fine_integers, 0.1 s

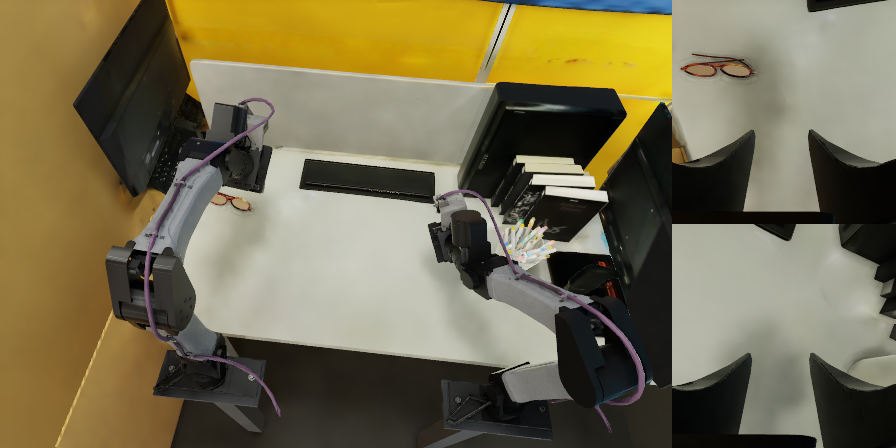R 356 -207 97, 82 6 -57, 27 -92 29, 53. L 379 275 218, 60 -9 -79, -15 -99 0, 48. Camera -189 46 957, 54 3 -84, 10 -99 3
35605,-20737,9723,26127,5729,13838,5257,37893,27510,21824,29230,-2206,9888,4834

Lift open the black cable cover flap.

39392,-19308,9057,25622,9720,13067,5348,40017,25455,18429,29034,-2401,9918,4800
